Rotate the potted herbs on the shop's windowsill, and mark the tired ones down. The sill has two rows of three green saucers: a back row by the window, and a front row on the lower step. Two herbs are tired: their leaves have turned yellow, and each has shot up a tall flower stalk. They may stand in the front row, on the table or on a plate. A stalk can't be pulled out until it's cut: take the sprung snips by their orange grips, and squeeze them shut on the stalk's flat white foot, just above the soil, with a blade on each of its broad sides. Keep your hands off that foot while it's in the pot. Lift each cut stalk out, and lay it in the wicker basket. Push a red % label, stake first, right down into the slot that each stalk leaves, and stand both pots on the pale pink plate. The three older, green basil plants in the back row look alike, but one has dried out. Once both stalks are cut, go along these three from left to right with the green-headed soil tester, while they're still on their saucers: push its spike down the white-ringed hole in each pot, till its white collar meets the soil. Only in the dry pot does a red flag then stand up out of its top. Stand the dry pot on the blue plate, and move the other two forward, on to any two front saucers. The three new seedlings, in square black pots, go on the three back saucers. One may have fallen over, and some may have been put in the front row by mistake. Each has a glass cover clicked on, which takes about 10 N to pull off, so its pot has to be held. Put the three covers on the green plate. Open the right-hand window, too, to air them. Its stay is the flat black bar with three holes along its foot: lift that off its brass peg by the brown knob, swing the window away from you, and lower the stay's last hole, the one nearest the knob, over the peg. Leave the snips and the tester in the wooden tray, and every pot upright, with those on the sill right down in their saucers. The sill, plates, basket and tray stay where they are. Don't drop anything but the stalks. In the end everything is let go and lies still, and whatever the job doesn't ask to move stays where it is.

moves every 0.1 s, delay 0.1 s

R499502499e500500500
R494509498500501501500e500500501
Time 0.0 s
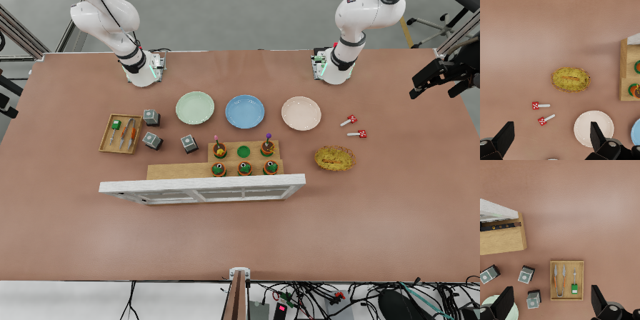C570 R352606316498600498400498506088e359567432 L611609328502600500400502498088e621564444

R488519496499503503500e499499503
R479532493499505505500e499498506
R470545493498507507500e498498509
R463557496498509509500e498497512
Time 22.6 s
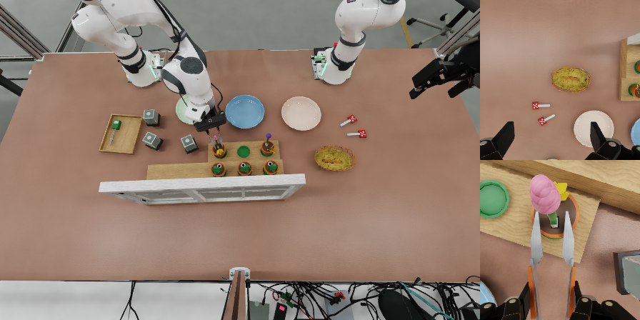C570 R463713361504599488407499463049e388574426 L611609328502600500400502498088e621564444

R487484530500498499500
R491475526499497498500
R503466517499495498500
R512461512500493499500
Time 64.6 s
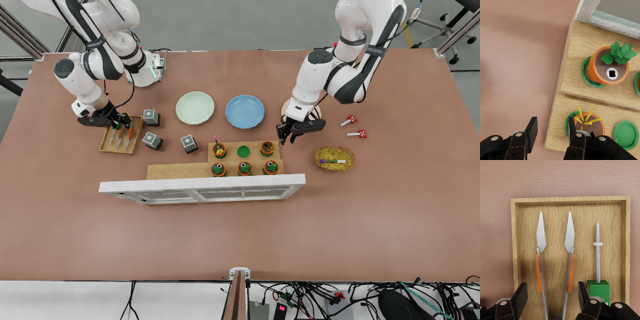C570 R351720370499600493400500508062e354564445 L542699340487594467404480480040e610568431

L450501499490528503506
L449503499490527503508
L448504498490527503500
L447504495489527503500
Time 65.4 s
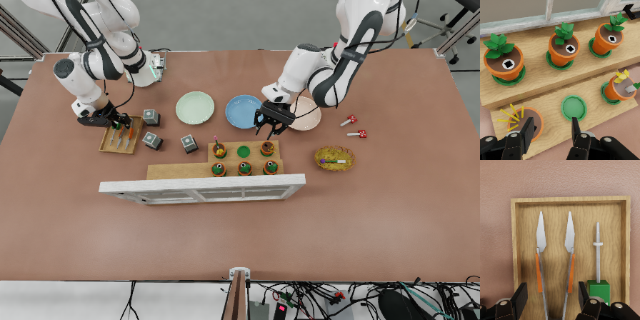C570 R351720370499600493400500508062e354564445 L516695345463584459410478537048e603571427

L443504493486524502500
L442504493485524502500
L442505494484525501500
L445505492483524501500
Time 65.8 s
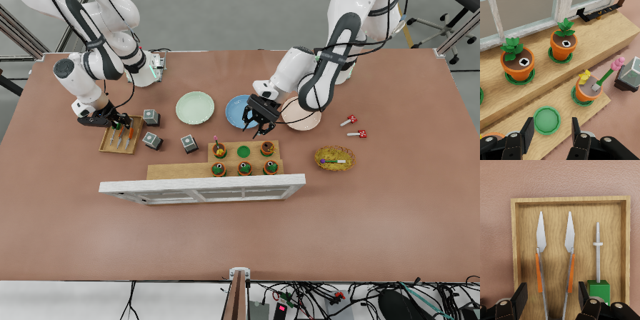C570 R351720370499600493400500508062e354564445 L502693347451577460422481559048e591576428

L451505489483521501500
L459504486484518501500
L472503485488513500500e473521495
L476501486489510500500e481517494
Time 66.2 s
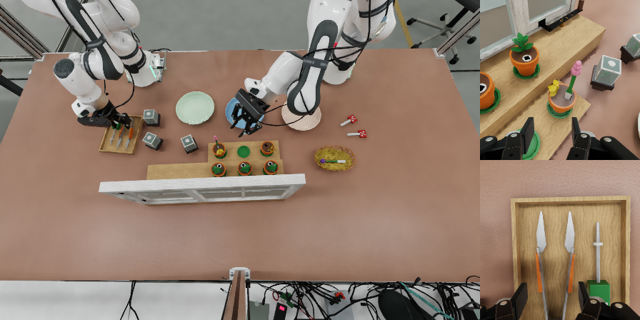C570 R351720370499600493400500508062e354564445 L489694349442572462435487575048e579581431

L478499486490509501500
L478498489491509501500
L480501489492508501500
L481502488492507501500
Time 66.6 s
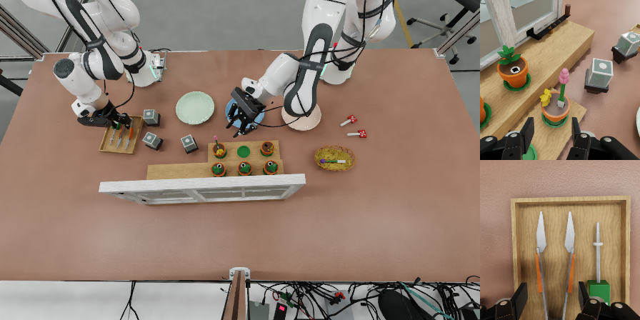C570 R351720370499600493400500508062e354564445 L485693349439569462441493580048e576583430

L481503488492507502500
L481504489492507501500e488514489
L481504490492507501500e490514489
L484504491494505501500
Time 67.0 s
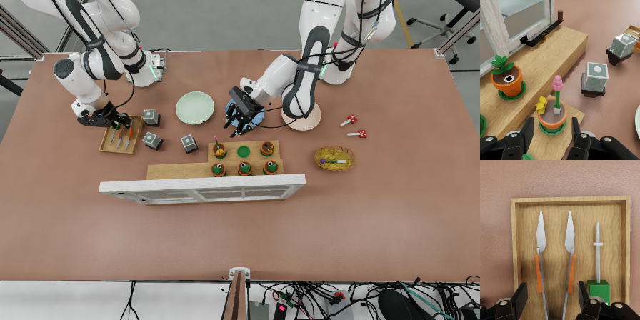C570 R351720370499600493400500508062e354564445 L481693349436567462445496584048e575585430

L489504489495503501500
L492503487496502501500
L492503487496502501500
L492503488496502501500
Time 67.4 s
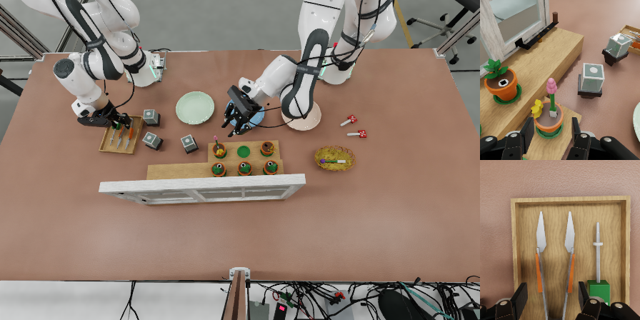C570 R351720370499600493400500508062e354564445 L480693349435566462447497585048e575585429

L492504488496502501500
L493505490497502501500
L495505493
L496503496
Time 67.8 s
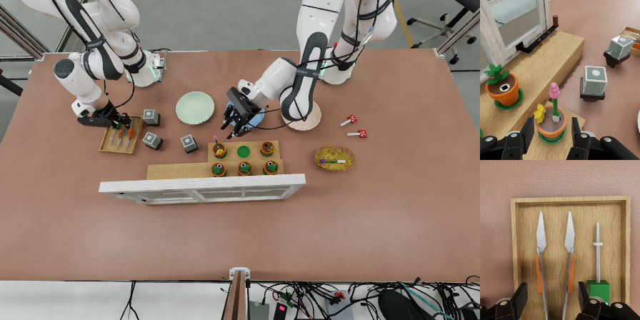C570 R351720370499600493400500508062e354564445 L479693347434565462448498586048e573587428

L498500498
L499497500
L501496501
L502497502
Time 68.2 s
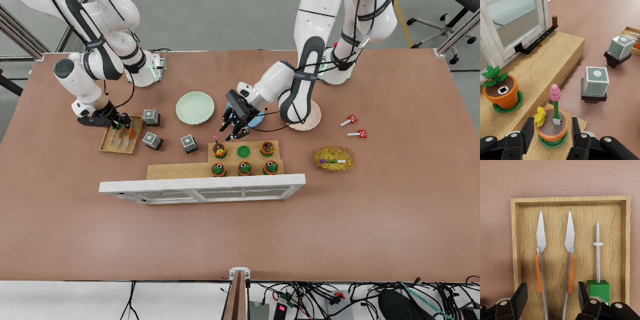C570 R351720370499600493400500508062e354564445 L477694346434564462449499586048e572589427

L503498502
L503498502
L503498502
L503498502
L503498502
L503498502
L503498502
L503499502
L502500502
L502500501
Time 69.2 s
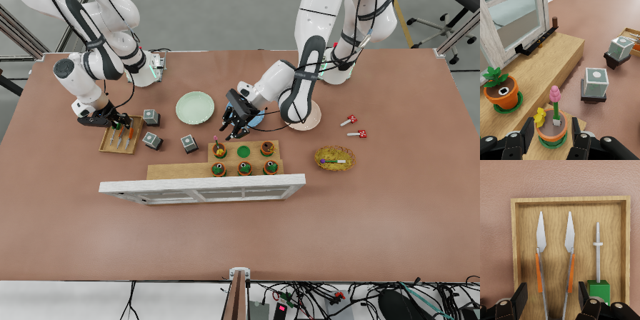C570 R351720370499600493400500508062e354564445 L478693346434564462449499586048e572588427

hold
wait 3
L491508496
L485514493
L480518490
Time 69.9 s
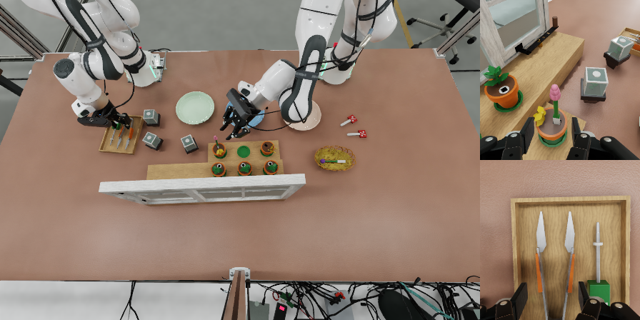C570 R351720370499600493400500508062e354564445 L478694346434564462449499586048e572588427

L477520487
L477521485e487523482
L481519486e490520483
L483517486
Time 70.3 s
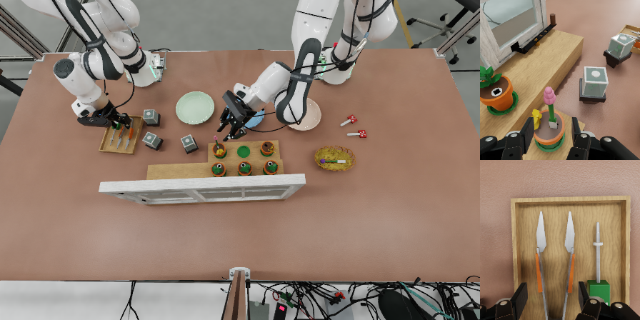C570 R351720370499600493400500508062e354564445 L474696346434565462449499586048e571590426

L486515486
L486514486
L485514487
L485515488
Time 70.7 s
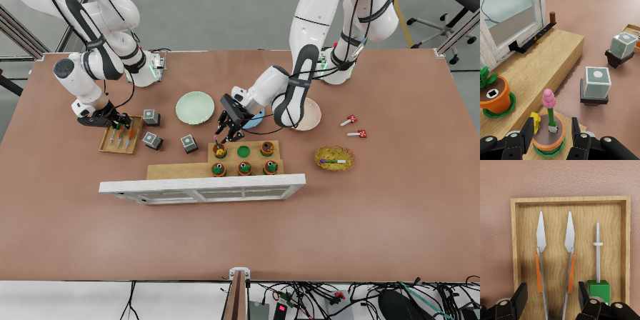C570 R351720370499600493400500508062e354564445 L472699344434565462449499586048e570592423

L485515488
L487514489e494515487
L489512490e495513488
L491511491
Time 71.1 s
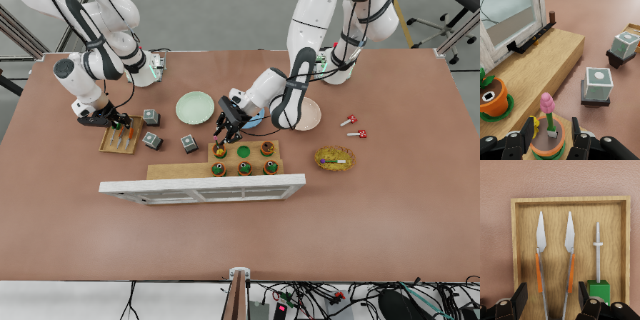C570 R351720370499600493400500508062e354564445 L470700343434565462449499586048e569594422

L493509491
L493508491
L493508492
L493508493
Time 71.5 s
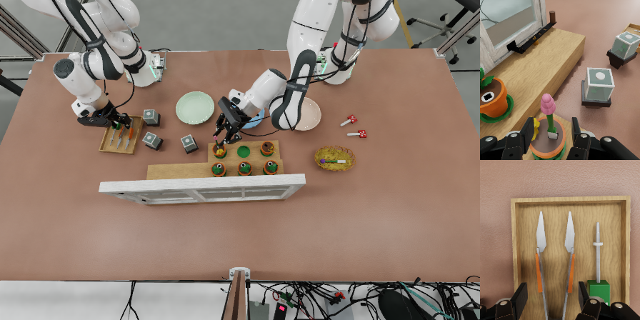C570 R351720370499600493400500508062e354564445 L470701343434565462449499586048e570595421

L495507495
L496505497
L498501499
L500498501
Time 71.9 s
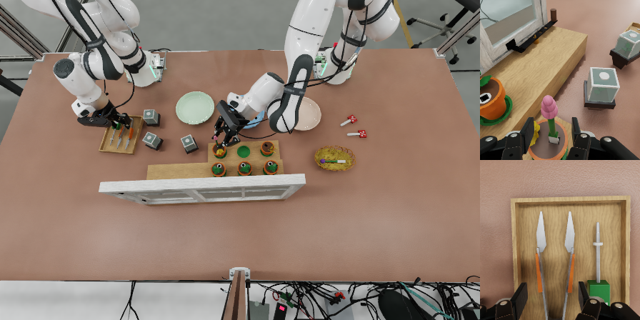C570 R351720370499600493400500508062e354564445 L468703341434565461449499586048e568597419

L501496501
L502497502
L502497502
L502497502
L502497502
L502497502
L502497502
L502498502
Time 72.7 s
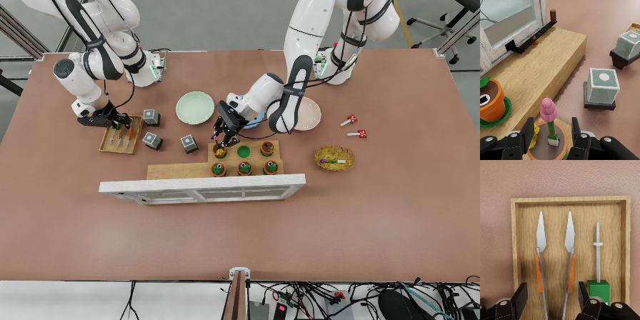C570 R351720370499600493400500508062e354564445 L468703341434564461449499586048e568598419

L503498501
L503499501
L503500501
L503500501
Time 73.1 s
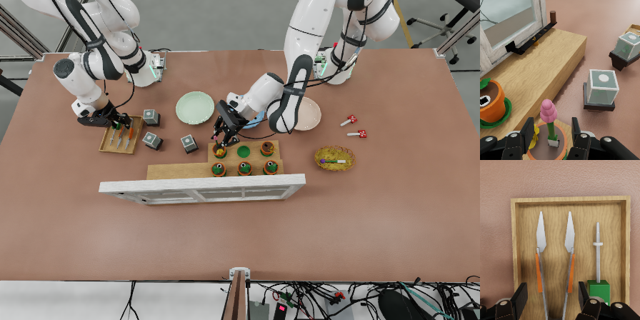C570 R351720370499600493400500508062e354564445 L468703341434564461449499586048e568597419

L502500501
hold
hold
hold
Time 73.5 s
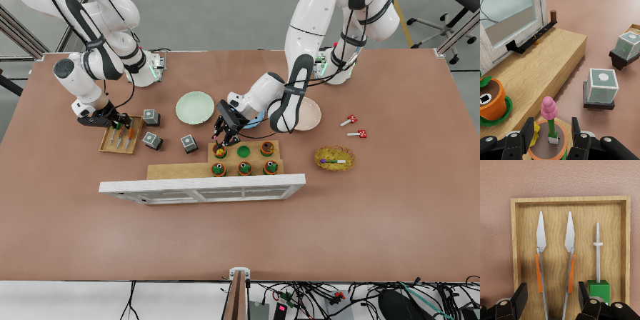C570 R351720370499600493400500508062e354564445 L468703341434564462449499586048e568597419

L500501500500500499460
L499501500500500499460
L500501500500500499460
L500501500500500499467
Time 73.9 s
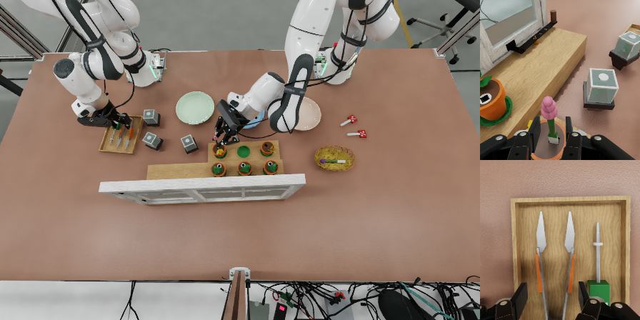C570 R351720370499600493400500508062e354564445 L468703341434564462449499586026e568597419

L500501500500500499482
L500501500500500499492
L500501500500500499493
L500501500500500499493
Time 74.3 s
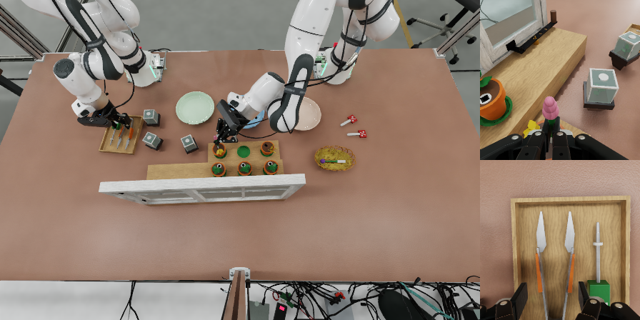C570 R351720370499600493400500508062e354564445 L468703341434564462449499586007e568597419

L499501500500500499493
hold
hold
hold
hold
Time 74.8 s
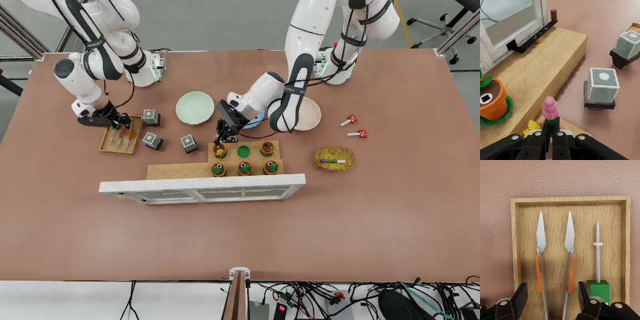C570 R351720370499600493400500508062e354564445 L469703341435565461449499586007e569596419

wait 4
L499496500
L499492500
L499487500
L500483499
L500475499
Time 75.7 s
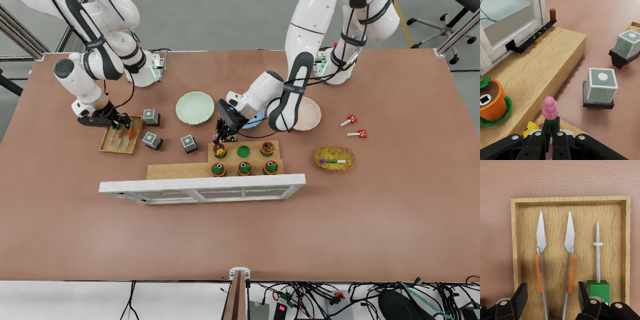C570 R351720370499600493400500508062e354564445 L468702342435566462449500586007e569596420

L501468498
L504466499
L507466500
L522476506500501497493
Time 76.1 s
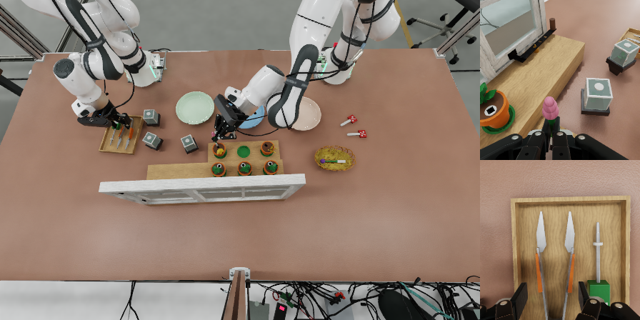C570 R351720370499600493400500508062e354564445 L467694341435565462449500586007e574591420

L536487513501502493493e539470499
L540494516502502493493e540472499
L547496518502503492493
L551497518501504491493
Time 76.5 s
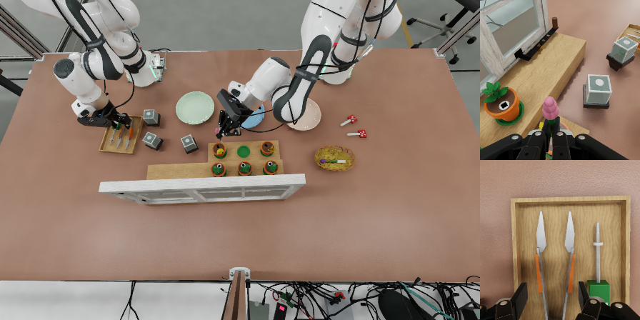C570 R351720370499600493400500508062e354564445 L474690343438569463450502586007e582585419

L555498518501505489493
L545496515501504491493
L546496513501504492493
L548497511500504491493
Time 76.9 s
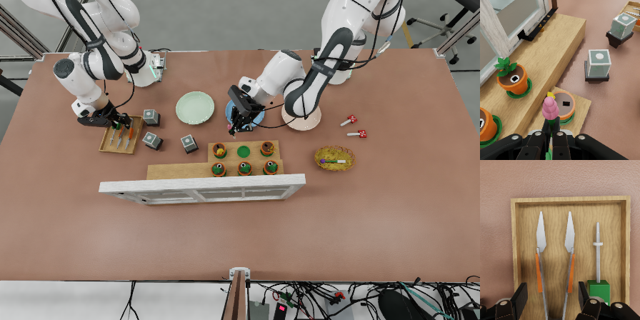C570 R351720370499600493400500508062e354564445 L487690347444576466453505588007e596579417

L552500512501505490493
L544501511501504492493
L545501510501504492493
L547501509501503492493
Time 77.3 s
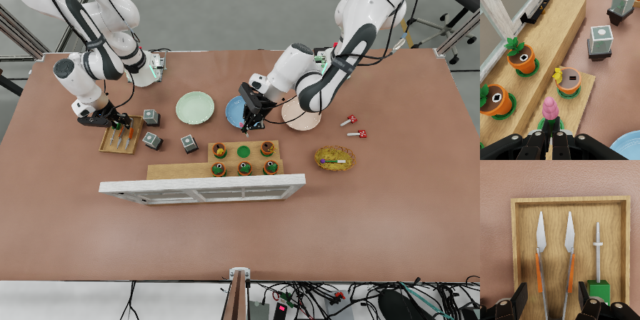C570 R351720370499600493400500508062e354564445 L500690349451581468458509590007e609575417

L550500508501503491493
L542499506501502493493
L543499504501502493493
L544499502501502492493
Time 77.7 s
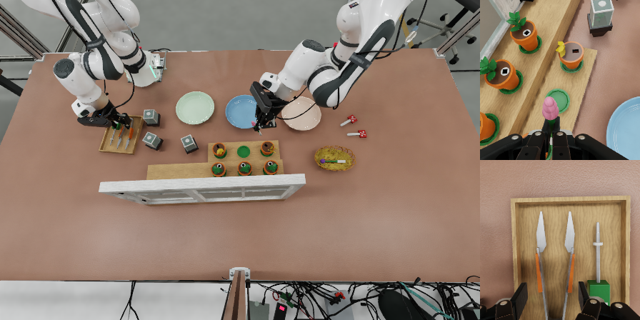C570 R351720370499600493400500508062e354564445 L513691351457586472462512592007e618572420

L547499501500502491493
L539498498500502494493
L540499496500502494493
L540499495500502493493
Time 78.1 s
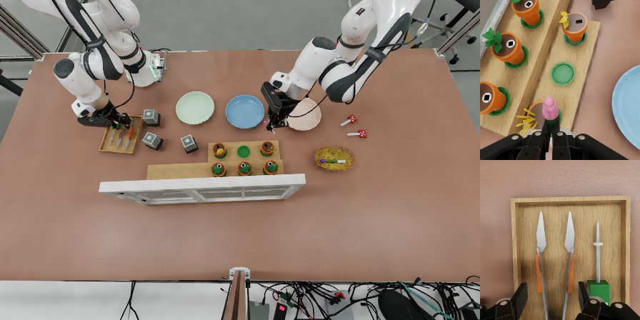C570 R351720370499600493400500508062e354564445 L527692352466590474467514593007e626570424

L542498494500502493493
L531496494500502495493
L530496493500503496493
L531497492501504496493
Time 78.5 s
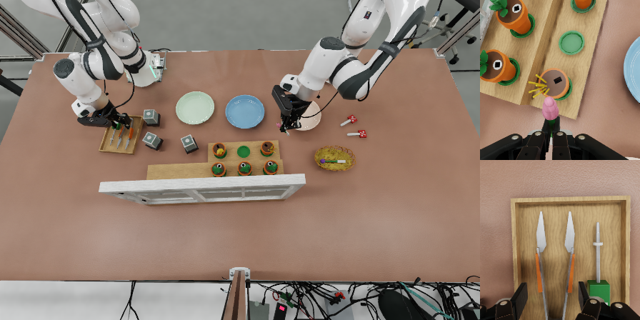C570 R351720370499600493400500508062e354564445 L541694351477594475469518594007e631569428

L535497491501505496493
L525494493502505499493
L525494493502505499493
L526495492502505499493
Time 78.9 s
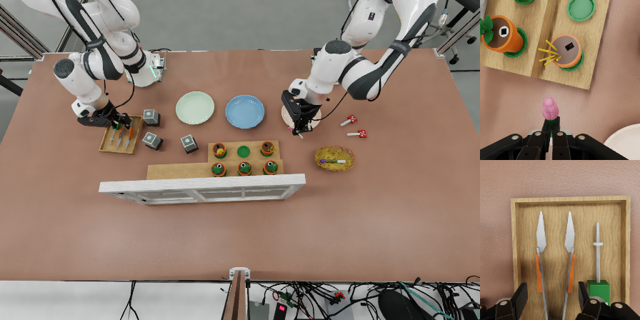C570 R351720370499600493400500508062e354564445 L554696348487596475474521594007e635569429

L530496490502505498493
L522495491502505500493
L522496490502505500493
L523497488502505499493
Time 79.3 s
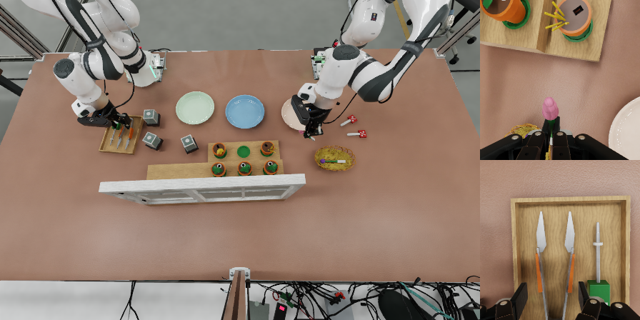C570 R351720370499600493400500508062e354564445 L566698346495597477479521595007e639569430

L528499484502505497493e514504498
L522498484501505499493e512504498
L523499480501505498493
L526501477501505497493
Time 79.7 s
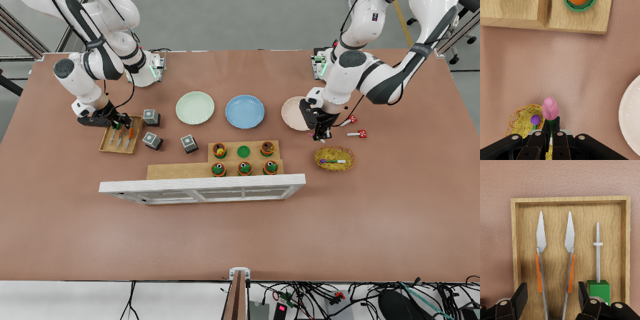C570 R351720370499600493400500508062e354564445 L577700344502598480484520597007e641570430

L531503474500505495493
L523502476500504496493
L522504474499504495493
L523506472499505494493
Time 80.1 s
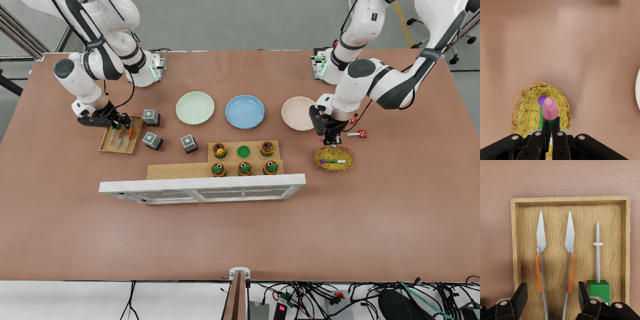C570 R351720370499600493400500508062e354564445 L588703340508598482488519597007e642571428

L527508468499505492493
L521505472499505493493
L520506471499505493493
L518507472499505494493
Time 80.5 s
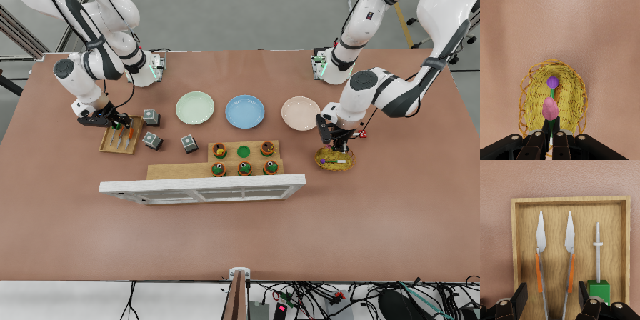C570 R351720370499600493400500508062e354564445 L598707334516597482493519598007e642572424

L510506478500504497493
L501514484
L494521490501502503493
L490524493502502504493
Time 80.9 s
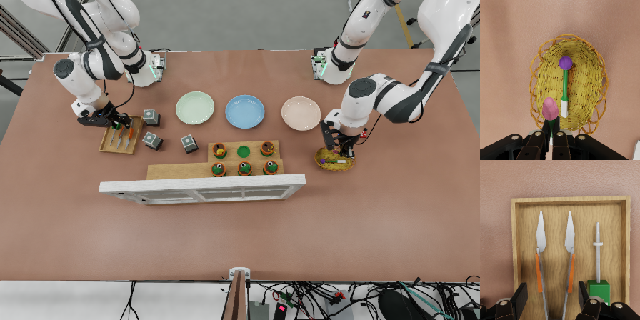C570 R351720370499600493400500508062e354564445 L605708328524595480498521598007e641573421

L486526495502500505493
L484524495502500506493
L484522495502499506493
L485519496502499506493
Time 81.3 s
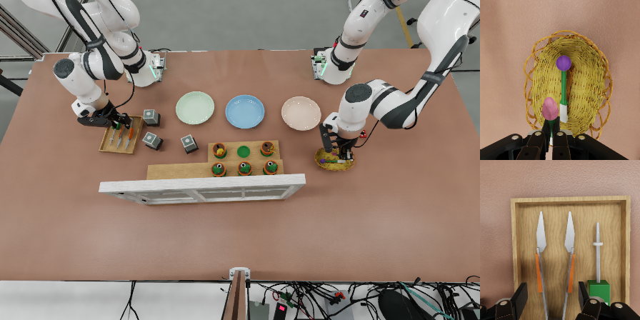C570 R351720370499600493400500508062e354564445 L606713328525595480499521598007e643576417

L486518496501499505493
L487517496501500505493
L486514496501500505493
L486513496501500505493
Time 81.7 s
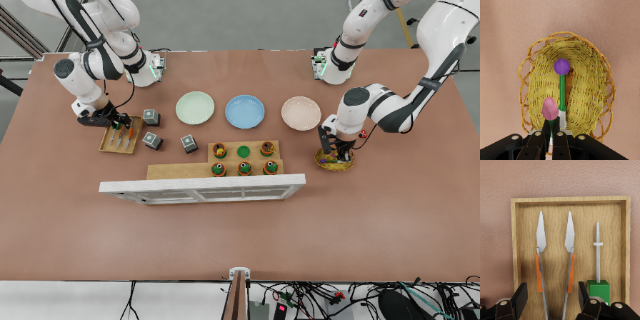C570 R351720370499600493400500508062e354564445 L606717328524595480499521598007e644578414

L486513496501499505493
L486511497501499505493
L486510497501499505493
L486509497501500505519
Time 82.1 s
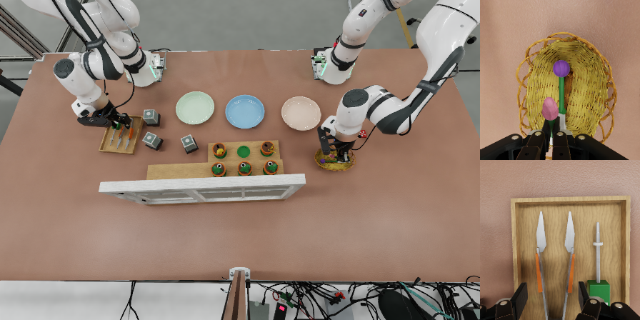C570 R351720370499600493400500508062e354564445 L606718328524595480499521598007e645579413

L487508497501500505519
L487508497501500505519
L487508497501499505510
L488507498501499505500
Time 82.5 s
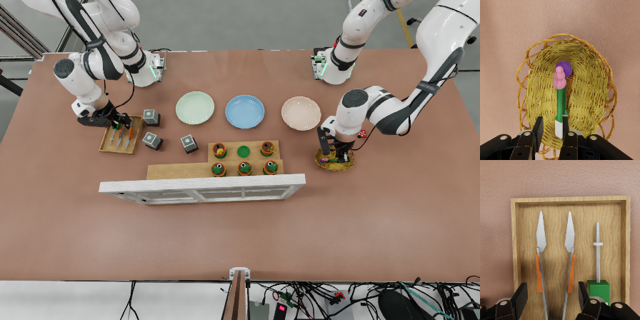C570 R351720370499600493400500508062e354564445 L605719327524595480499521598026e645580412

L490506498501500504500
L493503499501500503500
L497501499
hold
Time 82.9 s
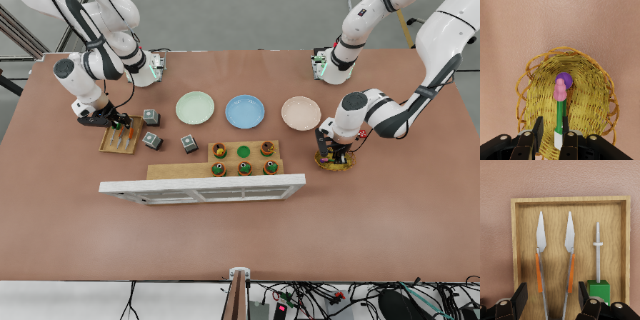C570 R351720370499600493400500508062e354564445 L602721327521596482497519598026e646582410

L501497500
L501497501
L501497501
L502497501
L502497501
L502497501
L502497501
L502497501
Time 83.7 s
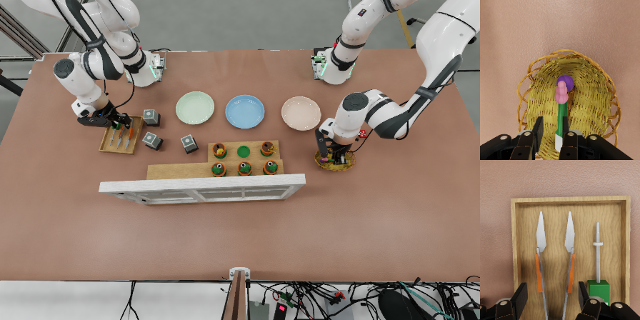C570 R351720370499600493400500508062e354564445 L602721327520596482497519598026e647582409

L502497501
L502497501
L502497501
L501498501
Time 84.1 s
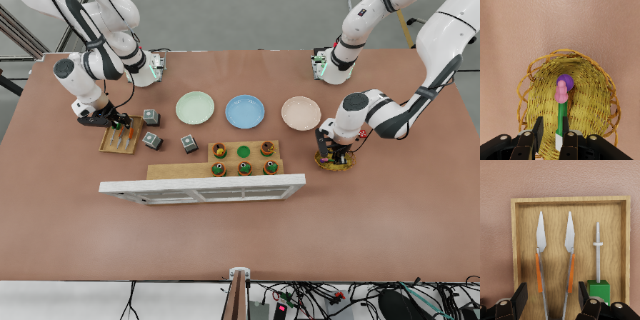C570 R351720370499600493400500508062e354564445 L602721327520596482498519598026e647582409

L501499502
L500500502
L499501503
L499501503
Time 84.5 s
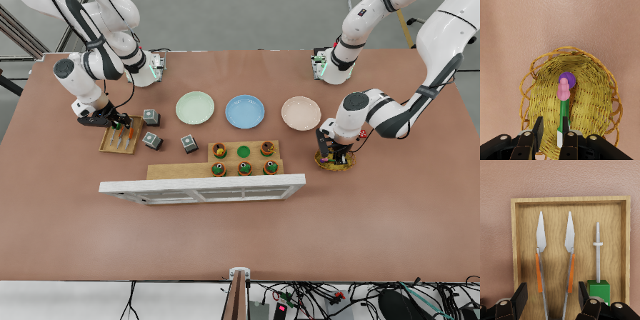C570 R351720370499600493400500508062e354564445 L602720326520596481498520598026e646581410

L499501503
hold
hold
hold
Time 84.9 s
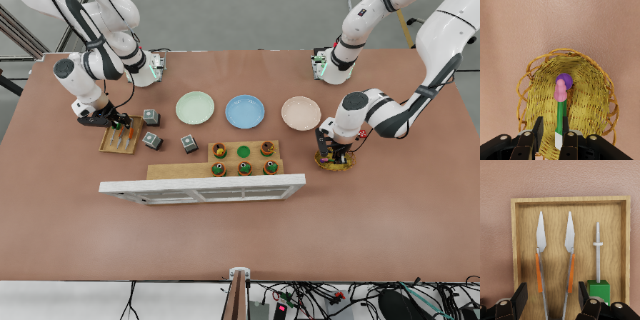C570 R351720370499600493400500508062e354564445 L602720327520596482498519598026e646581410

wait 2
L500492500
L499485501
L499477502
L501471503
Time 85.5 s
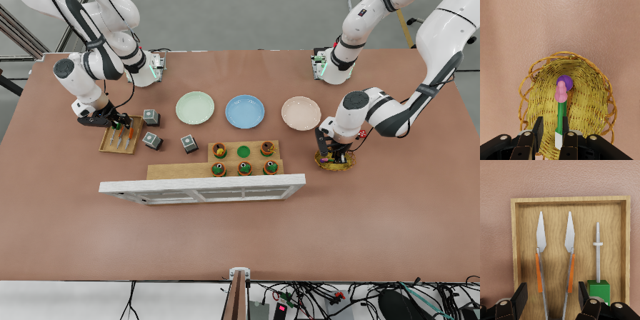C570 R351720370499600493400500508062e354564445 L601718327519596482497519598026e646580411

L503465504
L503461504
L505463503499501498523
L506467501499501497523
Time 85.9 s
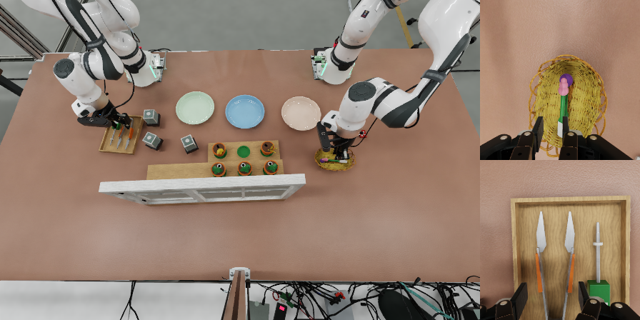C570 R351720370499600493400500508062e354564445 L599709328518597482496519598026e643575418

L507472500499501497540e478483526
L506476499499500498532e479486523
L506477497499500498539
L505478495499501498527
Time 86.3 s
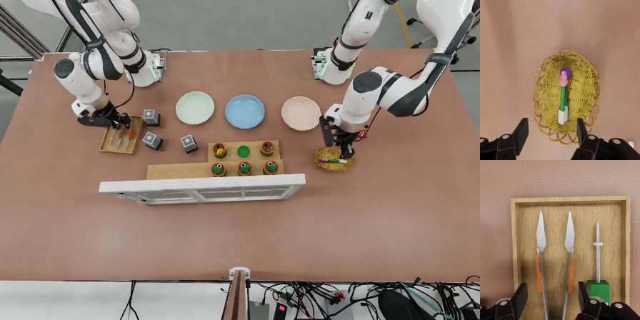C570 R351720370499600493400500508062e354564445 L599701330519597483497518598065e638570426

L504484494498501499518
L504489493499501499506
L503492493
L501493493
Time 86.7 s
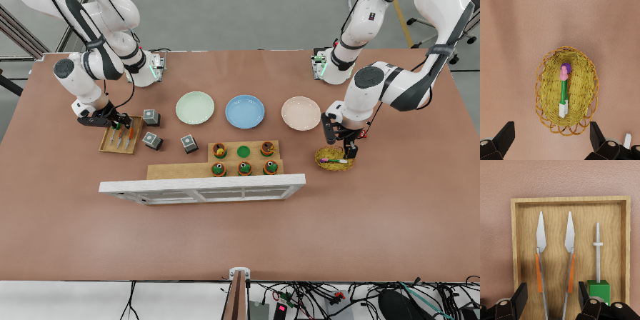C570 R351720370499600493400500508062e354564445 L600698330521596482497519598088e634569429

L501493492
L501493492
L501493492
L500493493
